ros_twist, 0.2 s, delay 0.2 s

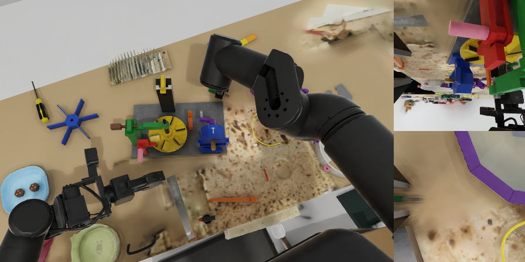R 557 -214 15, 1 0 -100, -75 66 -1, 29. L 337 83 105, 1 -94 -34, -4 -34 94, 28. Camera 167 39 822, 33 -14 -93, -38 -92 0

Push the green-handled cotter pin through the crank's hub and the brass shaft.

right_twist: {linear: {x: 0.001, y: 0.002, z: 0.000}, angular: {x: 0.00, y: 0.00, z: 0.00}}
right_gripper: {position: 0.030}
left_twist: {linear: {x: 0.000, y: 0.000, z: 0.000}, angular: {x: 0.00, y: 0.00, z: 0.00}}
left_gripper: {position: 0.028}
